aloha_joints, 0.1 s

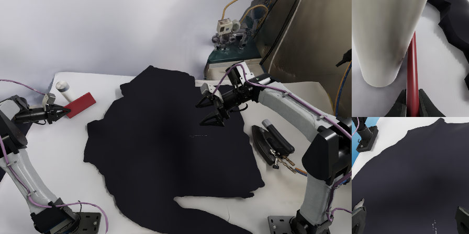R joints 27 121 105 -52 -58 -46, 353 -59 221, -20 85 -49, 96 8 -27, 88. L joints 36 150 117 -61 62 77, 472 559 47, 49 -74 -47, -71 -65 28, 9. Camera -6 19 816, 50 2 -86, 2 -100 -1
[0.627, 2.621, 2.044, -1.071, 1.080, 1.336, 0.10, 0.474, 2.104, 1.835, -0.902, -1.013, -0.796, 0.99]

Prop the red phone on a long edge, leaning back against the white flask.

[0.632, 2.626, 2.030, -1.081, 1.068, 1.329, 0.29, 0.474, 2.104, 1.835, -0.902, -1.013, -0.796, 1.00]
